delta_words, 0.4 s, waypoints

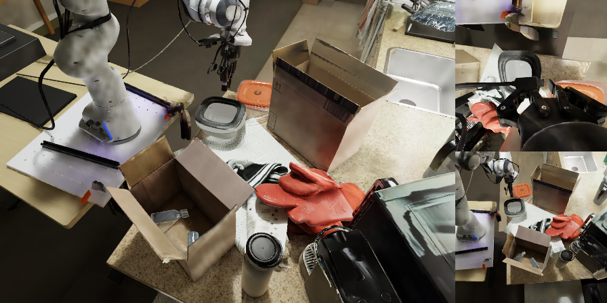R -6 710 915, -12 94 -33, 29 35 89, 41. Camera 845, 0 77 64, 100 0 0

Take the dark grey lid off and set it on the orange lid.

R right 9 down 5 near 3 tipnear 1 open 1
